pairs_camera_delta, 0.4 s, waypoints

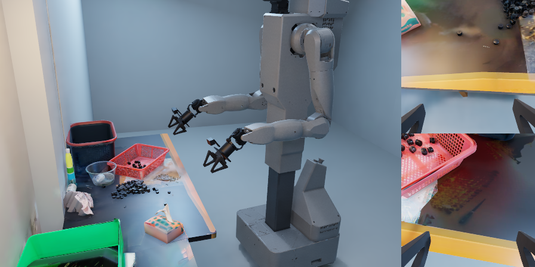R -169 -24 2238, -75 66 2, -38 -45 80, 89. L 40 159 1746, -71 69 -10, -34 -21 92, 89. Base. Camera 884, 0 -94 -34

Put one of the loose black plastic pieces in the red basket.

R: grip=-1 | L: rotation rx=+0.0 ry=+0.1 rz=+0.0 grip=-1 | base forward=+18 left=-8 turn_left=+0.0
